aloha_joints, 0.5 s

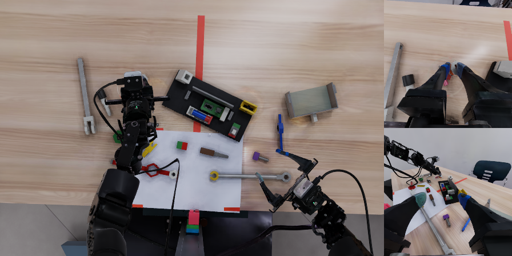R joints -3 50 -49 55 19 22 70, 220 -168 130, 63 77 -3, 77 -63 -1, 69. L joints -27 -9 27 39 -30 15 8, 430 173 37, 78 11 -62, 12 -99 -2, 14. Camera 222 20 1209, 7 0 -100, 4 -100 0
[-0.468, -0.155, 0.463, 0.679, -0.516, 0.268, 0.135, 0.15, -0.045, 0.867, -0.858, 0.968, 0.332, 0.381, 1.215, 0.74]

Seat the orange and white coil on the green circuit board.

[-0.289, -0.245, 0.469, 1.054, -0.500, 0.378, 0.292, 0.66, -0.045, 0.867, -0.858, 0.968, 0.332, 0.381, 1.215, 0.75]
